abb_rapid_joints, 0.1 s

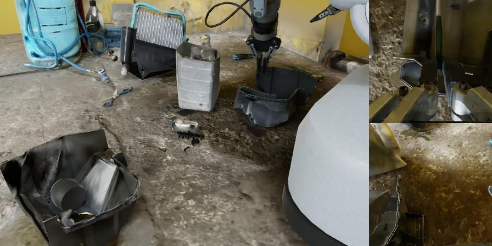R joints -129 58 68 112 39 -7 -25, 260 -460 287, 79 13 -61, 15 -99 -2, 101. L joints -9 -77 92 -104 -90 30 -31, 276 -143 190, 13 -41 -90, -96 -27 -2, 7. Camera -142 735 527, 55 -68 -48, -77 -64 0
T_ROB_R: MoveAbsJ [-129.5,57.7,68.0,111.6,38.6,-6.7,-25.3], vmax, fine, tool0;
T_ROB_R: g_MoveTo 101.4;
T_ROB_L: MoveAbsJ [-8.7,-76.8,92.2,-104.0,-90.0,29.7,-31.0], vmax, fine, tool0;
T_ROB_L: g_MoveTo 6.8;

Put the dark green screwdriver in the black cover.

T_ROB_L: MoveAbsJ [-8.9,-82.4,95.5,-97.6,-85.5,29.0,-24.1], vmax, fine, tool0;
T_ROB_L: g_MoveTo 0.0;
